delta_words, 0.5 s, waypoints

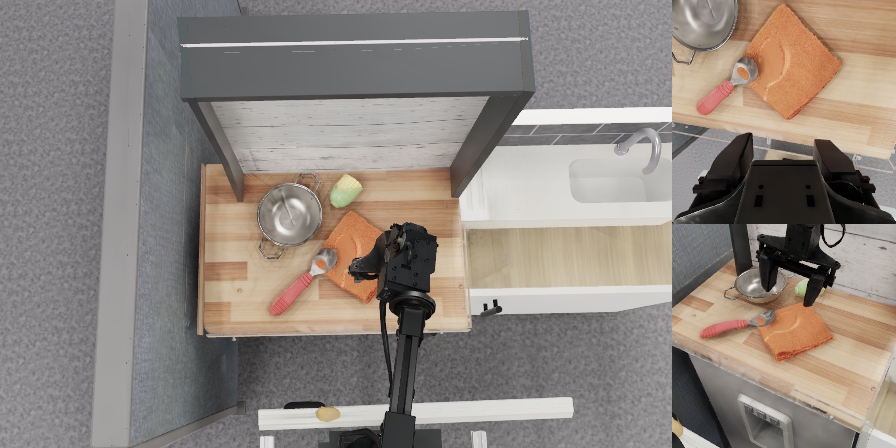R 59 868 120, -18 98 -6, 98 19 11, 51. Camera 996, 0 98 21, 100 0 0

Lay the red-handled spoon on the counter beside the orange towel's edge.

R left 80 down 41 near 5 cw 32 tipright 7 close 8
